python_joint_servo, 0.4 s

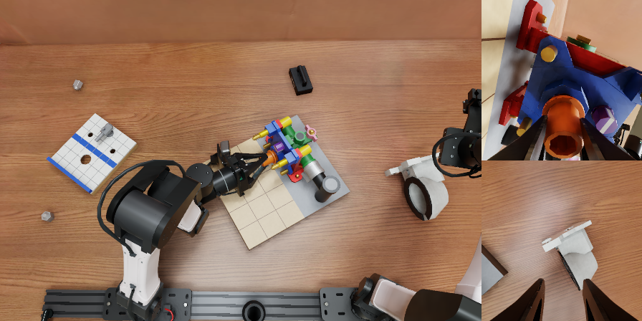R joints -27 80 85 -71 -2 -15, 285 -386 260, 38 -17 -91, -23 -97 9, 33. L joints -26 119 27 87 33 -107, 325 -22 99, 49 -87 -8, 33 10 94, 26. Camera 25 33 888, 36 0 -93, 0 -100 0
right.servo_j([-0.479, 1.395, 1.486, -1.235, -0.034, -0.254])
right.gripper.move(0.033)
left.servo_j([-0.454, 2.085, 0.472, 1.517, 0.581, -1.863])
left.gripper.move(0.026)

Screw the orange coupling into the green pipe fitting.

right.gripper.move(0.034)
left.servo_j([-0.454, 2.092, 0.479, 1.519, 0.581, -1.863])
left.gripper.move(0.020)
